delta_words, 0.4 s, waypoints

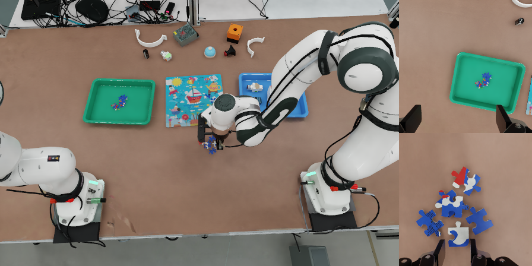R 76 1053 426, -1 100 0, 3 0 100, 34. L -513 570 743, -4 100 0, 99 4 14, 90. Camera 1076, -1 91 41, 100 1 0

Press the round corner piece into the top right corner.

R right 4 ccw 1 open 1
